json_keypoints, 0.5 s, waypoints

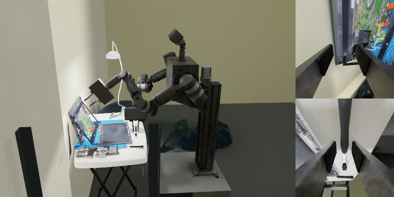R 400 89 18, 1 31 -95, -100 2 0, 28. L 710 135 257, 79 0 -62, -62 1 -79, 42. Base. Head 0 46. Camera 429 1773 871, -6 -94 -34, -100 7 0
{"right": {"points": [399.6, 51.7, 132.0, 424.4, 88.1, 17.8, 376.5, 89.0, 17.8]}, "left": {"points": [615.5, 135.0, 330.5, 690.9, 135.0, 232.1, 729.2, 134.5, 281.0]}, "base": [0.0, 0.0, 0.000], "head": [0.000, 0.797]}

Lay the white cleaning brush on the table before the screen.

{"right": {"points": [404.2, 47.0, 156.7, 430.0, 83.0, 42.6, 381.2, 84.5, 42.5]}, "left": {"points": [615.7, 134.9, 330.7, 690.8, 134.9, 232.0, 729.5, 134.4, 281.4]}, "base": [0.0, -0.1, 0.000], "head": [0.000, 0.796]}
